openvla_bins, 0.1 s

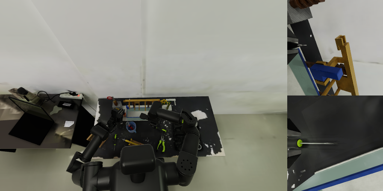R 108 279 1244, 13 51 85, 38 -82 43, 26. L -191 139 1222, 38 -49 79, 91 37 -20, 13. Camera 1300, 0 -47 -89

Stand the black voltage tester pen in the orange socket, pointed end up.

128 129 131 128 128 128 37 128 130 133 128 128 128 0
